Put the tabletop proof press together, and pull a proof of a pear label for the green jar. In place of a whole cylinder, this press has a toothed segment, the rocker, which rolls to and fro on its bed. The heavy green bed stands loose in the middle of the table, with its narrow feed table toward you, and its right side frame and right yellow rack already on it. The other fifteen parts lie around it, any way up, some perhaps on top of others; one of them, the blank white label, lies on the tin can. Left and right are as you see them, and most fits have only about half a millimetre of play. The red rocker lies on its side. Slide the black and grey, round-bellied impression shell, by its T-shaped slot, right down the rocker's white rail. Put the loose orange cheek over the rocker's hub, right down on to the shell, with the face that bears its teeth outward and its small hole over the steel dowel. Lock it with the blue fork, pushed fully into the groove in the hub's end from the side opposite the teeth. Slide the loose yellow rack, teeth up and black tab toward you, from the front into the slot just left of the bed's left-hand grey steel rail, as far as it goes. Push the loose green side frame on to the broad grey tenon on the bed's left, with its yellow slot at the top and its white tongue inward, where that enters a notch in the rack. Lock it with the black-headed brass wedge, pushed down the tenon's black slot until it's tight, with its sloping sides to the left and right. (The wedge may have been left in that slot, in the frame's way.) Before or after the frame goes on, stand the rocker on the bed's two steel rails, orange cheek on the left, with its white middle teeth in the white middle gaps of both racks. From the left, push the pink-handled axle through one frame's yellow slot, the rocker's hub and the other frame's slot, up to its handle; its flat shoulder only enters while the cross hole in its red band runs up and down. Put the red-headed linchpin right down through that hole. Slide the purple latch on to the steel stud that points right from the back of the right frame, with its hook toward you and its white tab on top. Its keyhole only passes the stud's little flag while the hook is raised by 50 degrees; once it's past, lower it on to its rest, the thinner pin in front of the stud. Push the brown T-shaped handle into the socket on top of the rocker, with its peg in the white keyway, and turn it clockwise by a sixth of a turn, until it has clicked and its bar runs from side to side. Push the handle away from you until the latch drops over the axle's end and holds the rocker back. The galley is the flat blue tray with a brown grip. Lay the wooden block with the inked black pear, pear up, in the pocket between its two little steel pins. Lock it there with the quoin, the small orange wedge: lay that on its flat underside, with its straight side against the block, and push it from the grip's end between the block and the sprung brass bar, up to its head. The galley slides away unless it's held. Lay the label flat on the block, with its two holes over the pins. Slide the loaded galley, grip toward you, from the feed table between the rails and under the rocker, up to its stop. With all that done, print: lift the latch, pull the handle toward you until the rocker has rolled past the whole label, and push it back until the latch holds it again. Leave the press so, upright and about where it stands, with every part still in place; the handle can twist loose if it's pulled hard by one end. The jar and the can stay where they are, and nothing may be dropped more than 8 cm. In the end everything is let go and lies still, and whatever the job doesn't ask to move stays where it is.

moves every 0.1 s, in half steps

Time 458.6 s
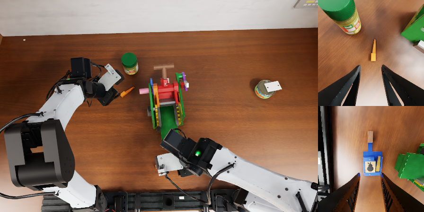C569 R519684267485599507479490597044 L458684332537585536569500428043

L507530492494502501500
L507524492
L507524492
L507524492
L507524492496502500500
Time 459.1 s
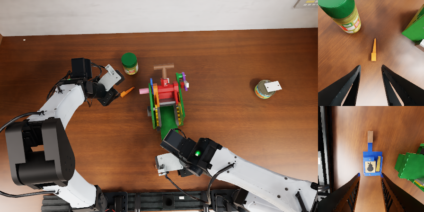C569 R519684267485599507479490597044 L458686332537586536569500428043

L507520492
L506512495
L504504498
hold
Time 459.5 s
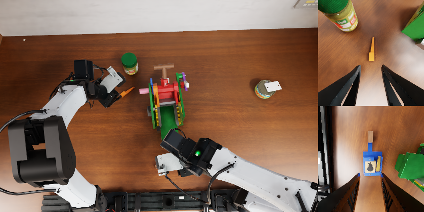C569 R519684267485599507479490597044 L458687331537586534569499428043

hold
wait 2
L504510505
L511522508
L513532509
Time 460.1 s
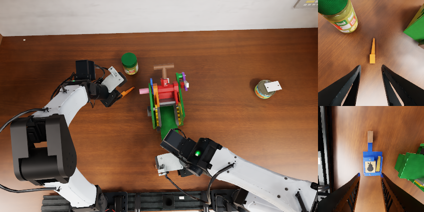C569 R519684267485599507479490597044 L459689332537586535568500427043

L513532505495500498500
L509526505
L508518507
L506508508
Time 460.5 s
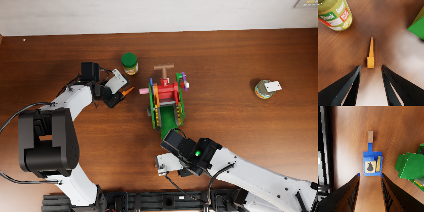C569 R519684267485599507479490597044 L461694332538586533567499426043

L506506508
L504508509
L504510509
L504508509
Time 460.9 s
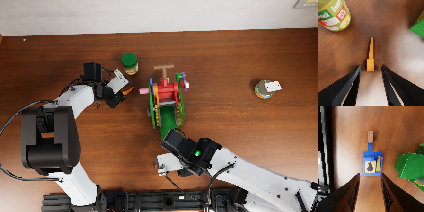C569 R519684267485599507479490597044 L462696333538586533567499426043

L504506509
L502502508
L499498507
L498498505
